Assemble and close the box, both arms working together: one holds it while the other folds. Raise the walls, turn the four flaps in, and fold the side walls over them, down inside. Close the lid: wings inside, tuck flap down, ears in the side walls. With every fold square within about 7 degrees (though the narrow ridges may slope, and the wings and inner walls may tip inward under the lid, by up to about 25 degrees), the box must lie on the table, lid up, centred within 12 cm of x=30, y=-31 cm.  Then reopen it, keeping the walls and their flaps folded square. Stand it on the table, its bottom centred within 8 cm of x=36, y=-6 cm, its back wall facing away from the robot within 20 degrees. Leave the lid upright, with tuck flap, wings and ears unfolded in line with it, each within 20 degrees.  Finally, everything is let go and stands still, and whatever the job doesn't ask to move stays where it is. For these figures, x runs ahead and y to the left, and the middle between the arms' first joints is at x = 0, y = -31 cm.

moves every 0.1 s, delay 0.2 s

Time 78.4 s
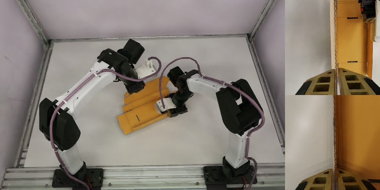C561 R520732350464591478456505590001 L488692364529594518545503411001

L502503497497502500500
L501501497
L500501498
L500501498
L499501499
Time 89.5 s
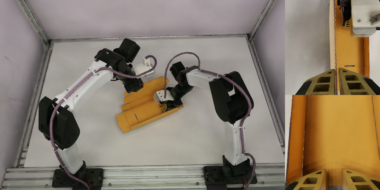C561 R513734360443578474458499591017 L488693365535592516544499410001

R504509499500500497500 L499496500
R505510499500500496500 L498498500
R506510499500500495500
R507511499500500495500 L498502500
R507511500500500494500 L499503499
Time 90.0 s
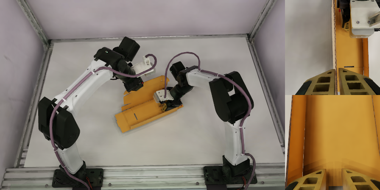C561 R512734360441577475458498591017 L488691366536592516544499410001

R507511499500500494500 L499503499
R507511499500500494500 L498503500
R507511499500500494500 L498503500
R507511499500500494500 L498503500
R507511499500500494500 L498503500
R507511500500500494500 L498503500499500502536
R507511499500500494500 L499503499499500502536
R507509499500500495500 L498505498498500502523
R507508499500500495500 L494513494496500504500
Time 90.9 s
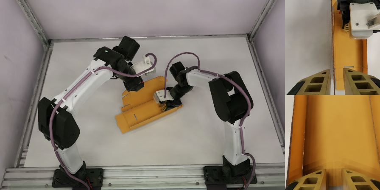C561 R512735360441577474458498591017 L489690367537591518544500410024

R506508499500500495500 L493514493495500504500
R506508499500500495500 L494514493495500504500
R506508499500500495500 L494514493495500504500
R507508499500500495500 L495512493496500504500
R506508499500500495500 L496509495497500503500
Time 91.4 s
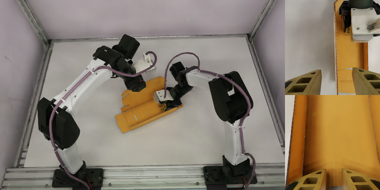C561 R512735360441577474458498591017 L489689367537591519544501410035

R506508499500500495500 L497506497498500502500
R506508499500500495500 L498504500
R507508499500500495500 L499502500
R507508499500500495500 L499502501
R506508499500500495500 L499502501
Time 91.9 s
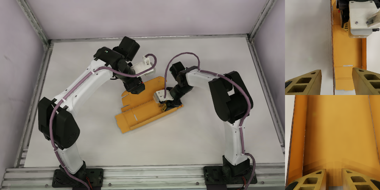C561 R512735360441577474458498591017 L488691365536592516544499410035

R506508499500500495500 L500502501
R506508499500500495500
R506508499500500495500
R506508499500500495500
R507508499500500495500
R507508499500500495500
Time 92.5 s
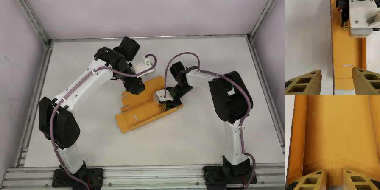C561 R512735360441577474458498591017 L488692365535592515544498410035

R506508499500500495500 L480503493
R506508499500500495500 L461505486499501499500
R507508499500500495500 L445503480
R506508499500500495500 L442488481504502494500
R506508499500500495500 L453481480508503488500
R506508499500500495500 L463485480510505484500
R506508499500500495500 L469490480511505482500
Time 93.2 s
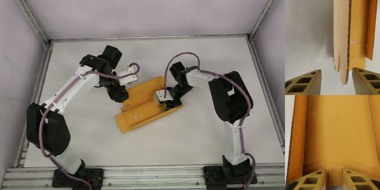C561 R512735360441577474458498591017 L471700360529595509547494412035

R507508499500500495500 L472491483512505481500
R506508499500500495500 L487493494505493479494
R506508499500500495500 L501497502497482476494
R506508499500500495500 L511501508489473474491
R506508499500500495500 L513504510484466472494
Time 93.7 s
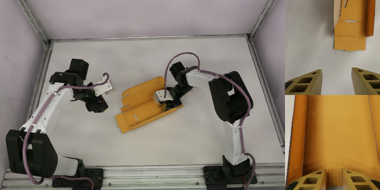C561 R512735360441577474459498591017 L452702350542590514551489415032

R507508499500500495500 L511505512481462472490
R506508499500500495500 L511507513478460472493
R506508499500500495500 L510507514477460471490
R506508499500500495500 L510507515478459471493
R506508499500500495500 L509506516478459471492
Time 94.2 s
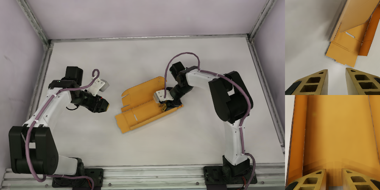C561 R512735360441577474459498591017 L453710351557581515575458448017

R506508499500500495500 L509505516478459472500
R507508499500500495500 L508504519479459472491
R507508499500500495500 L507504519479458472494
R506508499500500495500 L517509523488470474500
R506508499500500495500 L526513528497482476500
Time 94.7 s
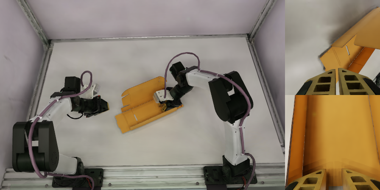C561 R512735360441577474459498591017 L454719352566572523572431507000

R506508499500500495500 L535515533505492479500
R506508499500500495500 L540514534511497480500
R506508499500500495500 L531498530513499484500
R507508499500500495500 L520484525514499487500
R507508499500500495500 L511481516510499492500
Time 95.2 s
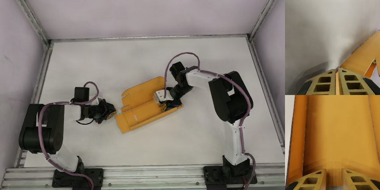C561 R512735360441577474459498591017 L461733357573561530553421531000

R506508499500500495500 L509483510508501493500
R506508499500500495500 L509485507506502494500
R507508499500500495500 L508487504505503495500
R507508499500500495500 L507489502504503496500
R506508499500500495500 L505492501502502497500
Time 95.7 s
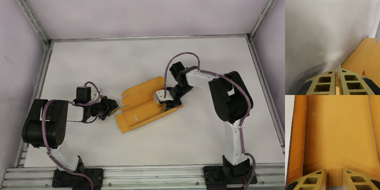C561 R512735360441577474459498591017 L463732362575555537548417527000

R506508499500500495500 L503495501
R507508499500500495500 L501497501
R506508499500500495500 L500498501
R506508499500500495500
R507508499500500495500
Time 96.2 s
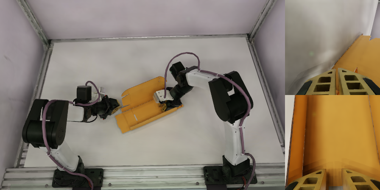C561 R512735360441577474459499591017 L465730362578551536546414523000

R507508499500500495500
R506508499500500495500
R506508499500500495500
R506508499500500495500
R506508499500500495500
R507508499500500495500 L506501498501500500500
R507508499500500495500 L512502495501501500500
R506508499500500495500 L515502488
R506508499500500495500 L513504482
R506508499500500495500 L509504483
R507508499500500495500 L507499488503496501500
R507508499500500495500 L508496494504496501500
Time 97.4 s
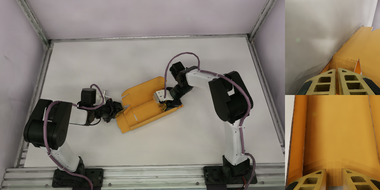C561 R512735360441577474459499591017 L471731357580551532545414523000

R507508499500500495500 L510496495504496501500
R507508499500500495500 L512497498503495502500
R506508499500500495500 L512498500503495502500
R506508499500500495500 L511498505503495502500
R507508499500500495500 L510498509503494502500
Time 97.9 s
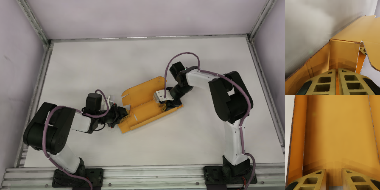C561 R512735360441577474459499591017 L477731351581550531545414522000

R507508499500500495500 L508499511503494502500
R506508499500500495500 L508499513503494501500
R506508499500500495500 L495499507503495501500
R506508499500500495500 L484499500502495501500
R507508499500500495500 L481488494500495505500
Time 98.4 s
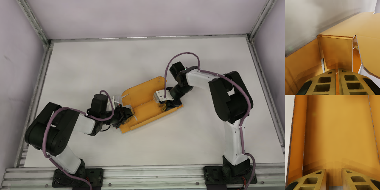C561 R512735360441577474459499591017 L482730351581550532545414521000

R507508499500500495500 L482476489499496509500
R506508499500500495500 L492469478498498512500
R506508499500500495500 L498477468495498516500
R506508499500500495500 L502495458492497516500
R507508499500500495500 L501508455490496515500
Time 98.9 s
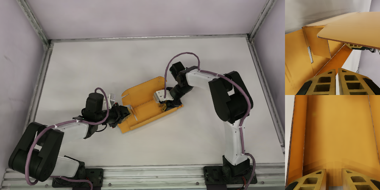C561 R512735360441577474459499591017 L479720348579550535546414520000

R507508499500500495500 L496515464491493513500
R507508499500500495500 L494526470492491511500
R507508499500500495500 L494533474494491509500
R506508499500500495500 L494542486496491507500
R506508499500500495500 L494543500499491504500
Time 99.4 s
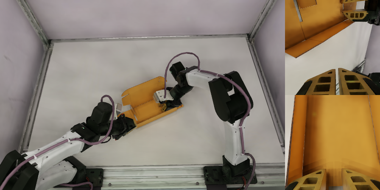C561 R512735360441577474459499591017 L485717329575561528557420521000

R507508499500500495500 L494529518503491500500
R507508499500500495500 L495515526506493496500
R507508499500500495500 L496498534511494491500
R506508499500500495500 L494493537512496488500
R507508499500500495500 L495494532511499487500
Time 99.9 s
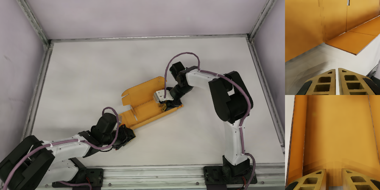C561 R512735360441577474459499591017 L482732327570566527560425530000

R506508499500500495500 L498494530511501486500
R507508499500500495500 L504492526510503489500
R507508499500500495500 L508490525509503492500
R507508499500500495500 L511488523509503495500
R506508499500500495500 L513489525508501497500
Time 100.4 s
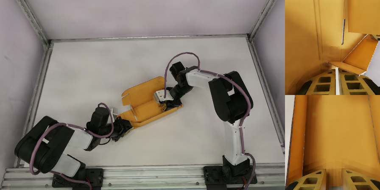C561 R512735360441577474459499591017 L480733337576556533549417528000

R507508499500500495500 L511492520506500498500
R507508499500500495500 L510495515505500499500
R506508499500500495500 L494497508504499500500
R506508499500500495500 L481496502503499500500
R506508499500500495500 L468493497501499505500
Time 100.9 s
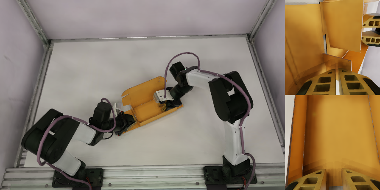C561 R512735360441577474459499591017 L484731343579552534546414524000

R507508499500500495500 L462492491499500509500
R506508499500500495500 L465495485496502511500
R507508499500500495500 L476506483494503510500
R507508499500500495500 L479509484491502511517
R507508499500500495500 L482505487492502511517
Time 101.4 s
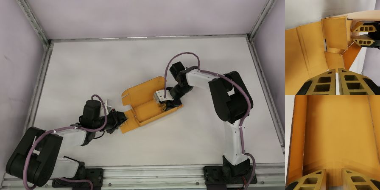C561 R512735360441577474459499591017 L475725344576552538548415521000

R506508499500500495500 L481498492495501510513
R507508499500500495500 L486498495497501508500
R506508499500500495500 L486502494496500508518
R507508499500500495500 L486502494496500507518
R507508499500500495500 L485499498497499507509
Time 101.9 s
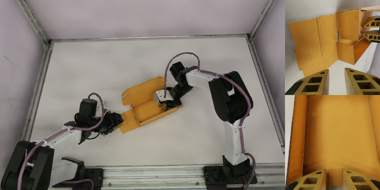C561 R512735360441577474459499591017 L469725339571563531557422526020

R507508499500500495500 L485496500499499508500
R506508499500500495500 L486497499499499508500
R506508499500500495500 L486498499499499508500
R507508499500500495500 L487500500499498507500
R507508499500500495500 L489501502499498506500
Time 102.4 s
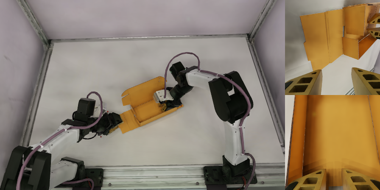C561 R512735360441577474459499591017 L466725337569567528561426528034

R507508499500500495500 L491501503500498505500
R507508499500500495500 L492500504501497505500
R507508499500500495500 L492500505502497504500
R507508499500500495500 L492500506502497504500
R506508499500500495500 L494499505502498503500
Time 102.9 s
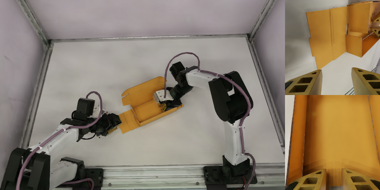C561 R512735360441577474459499591017 L465725336567569526563428530034

R506508499500500495500 L496500503
R506508499500499495500 L498500502
R507508499500500495500
R507508499500500495500
R507508499500500495500
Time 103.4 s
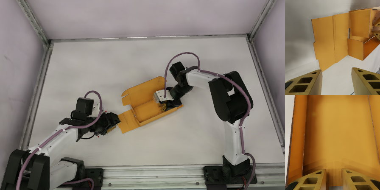C561 R512735360441577474459499591017 L464725337564571529564430530034

R506508499500500495500
R515496503500500495500
R523484506500500495500
R520474503503499490500
R515465500505499484500
R505454497507498481510
R500444495509499480510
R501447488508499487508
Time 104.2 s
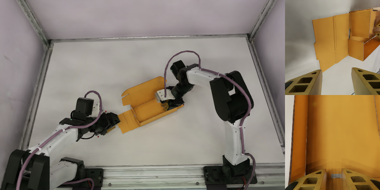C561 R515734361450583475458502591019 L463725337564571529565430530034

R508456482506501493500
R515467477503502497500
R517475473501503498500
R510483482501502500495
R503487493502501501495
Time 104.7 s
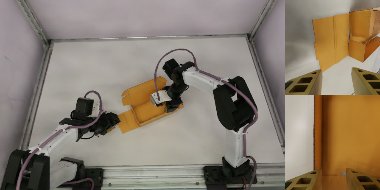C561 R515727355463590478456504590028 L463725337564571529565430530034

R498489501504501502500
R496488504505500503500
R497490503504500502495
R496491504503500502495
R496493504503500502495
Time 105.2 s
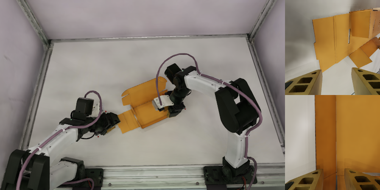C561 R518729351465591477458507590023 L463725337564571529565430530034

R496496503
R497499502
R497499502501500501500
R498495503
R497492503
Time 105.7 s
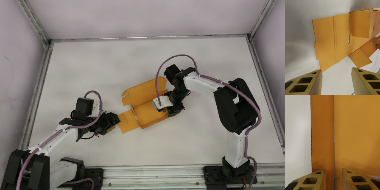C561 R517731351465591477458506590017 L463725337564571529565430530034

R497489504502500502495
R497488504502500502495
R497488504502500502495
R497488504502500502495
R497488504503500502495
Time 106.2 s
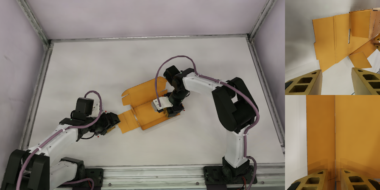C561 R517732351465591476458507590013 L463725337564571529565430530034

R497488504502500502495
R498488504502500502495
R498489503
R500492500
R501493498
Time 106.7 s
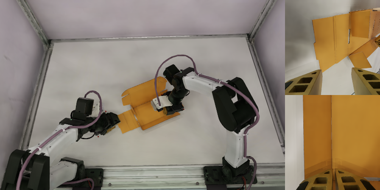C561 R516731352464591478458506590000 L463725337564571529565430529034

R501494498500500501507
R501496498
R501499498
R501501498
R500501498
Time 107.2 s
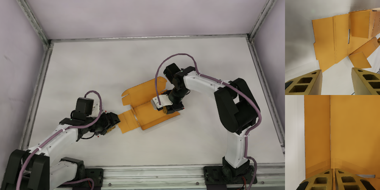C561 R516729352464591479458504590000 L463725337564571529565429529034

R500501498
R500501498
hold
R500501498
R500501498
hold
R501501499
hold
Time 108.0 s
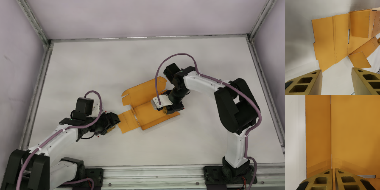C561 R516729352463590478458505590000 L464725337564571529564429529034

R501492498504501502514 L513503506499499504500
R501483497508501503510 L526506512498498507500
R500481500509501504505 L525506514498498508500
R498484504514502506509 L514512515500495508500
R498493502516502507509 L503518513500493509500
R500499498518502507516 L499521509500494508500
R497496502521501508511 L499518506501496506500
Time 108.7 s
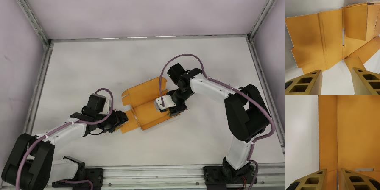C561 R518724348460590484458497591017 L471727340562575525568434530034

R494495509524501509518 L498513506502496504500
R494496514526502509513 L497512503502497503500
R493498518521503507507 L497512500501498504500
R492497522516503505500 L496512497500498504500
R489506526513503503500 L495511495499498504500
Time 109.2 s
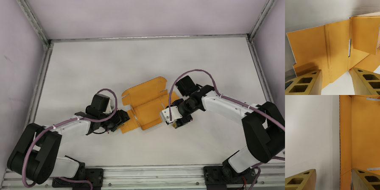C561 R521724340452588497458480589042 L472731343559576527569435532034

R491517524510503502500 L494511494499498504500
R493519520508503501500 L494511493499498504500
R493521519506502500500 L494512493498498505500
R493520521506502500500 L495509494498498504500
R493516520506502500500 L497506496499499503500
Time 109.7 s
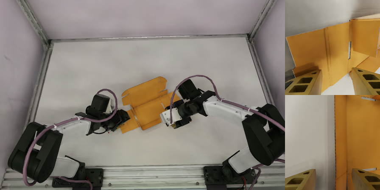C561 R520727343449586504459472587042 L472732343559576528569435532034

R495513517506502499500 L497505496
R495508518506502499500 L497505495
R494507520505503499500 L497505495
R494506521503502498495 L497505495
R493503523502502498495 L497505495
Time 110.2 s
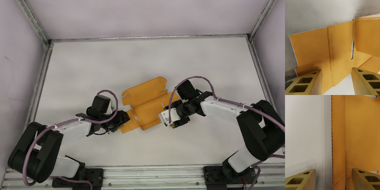C561 R519729344449586505460471587042 L472732343558576528570436532034

R492498525499502497494 L497505495
R493498522495502495495 L497505495
R496501517491502493494 L497505495
R499505512487501491494 L497505495
R502508508485501491494 L497505495
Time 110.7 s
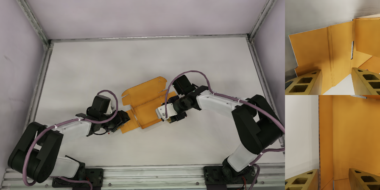C561 R516728349450586503459473587034 L472732343558576529569435532034

R503508507484501491494 L497505495
R504509503484501492494 L497505495
R503509502484501492494 L496505495
R503509500488500494494 L497505495
R503509500492500496494 L497505495
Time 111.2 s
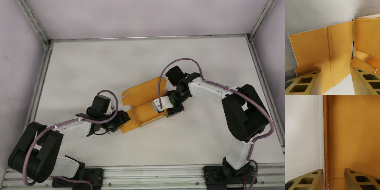C561 R515727352458590489458491591023 L472732343558576529569435532034

R504509500495500497495 L497505495
R502508503497501498500 L497505495
R501508505 L497505495
R500508506 L497505495
R500507506 L497505495
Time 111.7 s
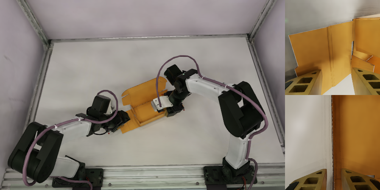C561 R515728351461591482458500591016 L472732343558576529569435532034

R500505504 L497505495
R500502503 L497505495
L496505495
L497505495
L497505495
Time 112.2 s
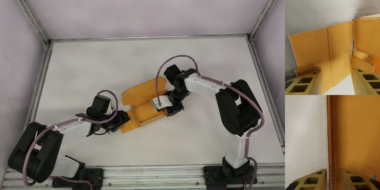C561 R516729352462591481459501591016 L472732343558576529569435532034

L496505495
L496505495
L497505495
R500500499499500499495 L497505495
R501499497497500499495 L497505495
R502499496497500499495 L496505495
R502499496497500499500 L496505495
R502499496498500499495 L496505495
R501499497498499499495 L496505495
R501499498 L497505495
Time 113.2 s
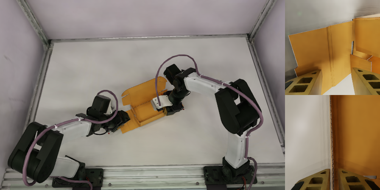C561 R516729352463591480459503591007 L472732343558576529569435532034

L496505495498500502500
R500499498 L497505495498500502500
L497505495498500502500
L497505495498500502500
L496505495497500502500
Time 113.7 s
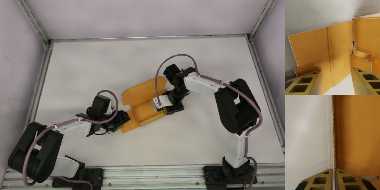C561 R516729352463591479458504591002 L472732343558576529569435531034

L497505495497500502500
L497504495
L497504496
L497504496
L497504496
L497504496
L497504496
L497504496
L497504496
L497504496
L497504496
L494495495
L491486493
L484478489500500497500
L481470488504501492500
L485473494506501490500
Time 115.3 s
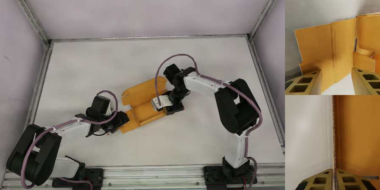C561 R516729351464591478458505591001 L470732340556578527571438533034

L495479496506504489500
L502484498506506489500
L503485500506506489500
L504482504508505489500
L507479508509505490500
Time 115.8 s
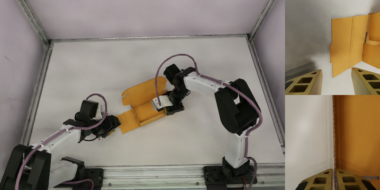C561 R516729351464590478458505591001 L462731335556578528569437537034

L509478509509505491500
L510478510509504491500
L510478511508504491500
L509479511508503492500
L509479511508503492500
